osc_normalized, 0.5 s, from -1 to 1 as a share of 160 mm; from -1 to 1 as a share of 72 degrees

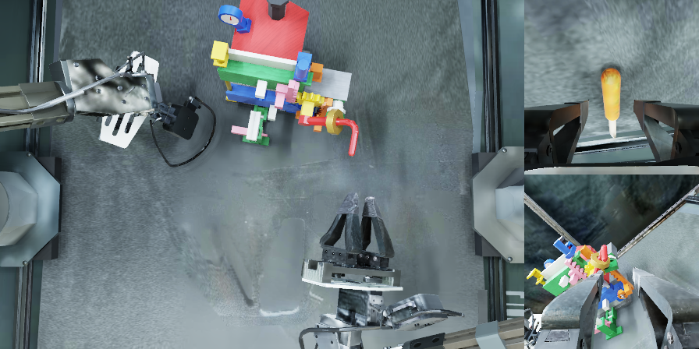R 3 -128 213, 99 -16 -6, -16 -78 -61, 28. L 191 266 41, 17 46 -87, -94 34 0, 43. Camera 2 -2 719, 8 1 -100, -1 -100 -1

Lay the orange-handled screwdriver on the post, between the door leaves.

[0.001, -0.003, -0.002, -0.002, -0.001, 0.000, 0.03, 0.007, 0.021, -0.041, 0.000, 0.000, 0.000, -0.44]
